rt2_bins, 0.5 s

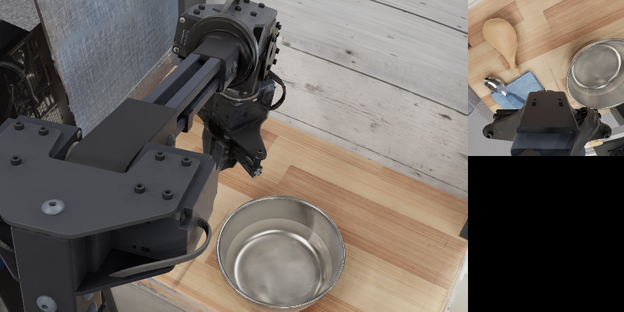R 317 90 92, -14 9 -99, -44 -90 -2, 0. Camera -14 -109 599, 53 29 -79, 48 -87 0

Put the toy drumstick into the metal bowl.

0 149 153 109 117 107 148 1
